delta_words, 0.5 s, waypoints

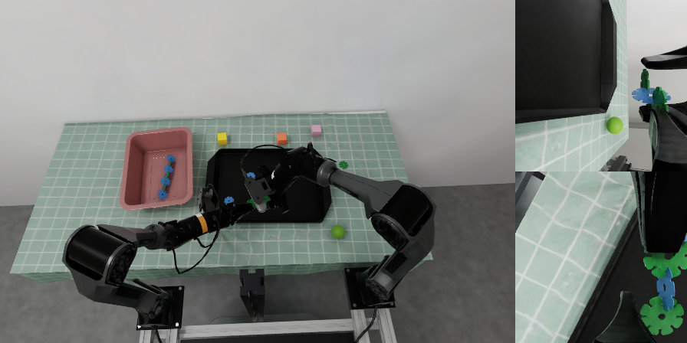R 9 800 360, -34 94 -2, -44 -14 89, 47. L -40 794 330, 84 30 46, 33 -94 2, 1. Camera 932, -1 87 49, 100 1 0

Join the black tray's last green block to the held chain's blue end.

R right 16 up 2 away 7 tipaway 1 open 2 L close 1
